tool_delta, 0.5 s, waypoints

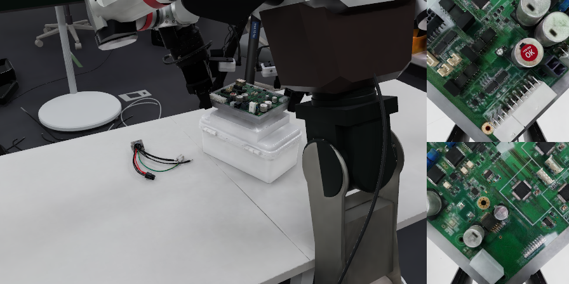R 205 524 1074, -25 97 -4, -6 3 100, 49. L -19 521 1084, 32 95 0, 7 -3 -100, 48. Camera 691, 0 52 86, 100 0 0

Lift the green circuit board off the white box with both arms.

R520491497502503490495 L495530494503502491494
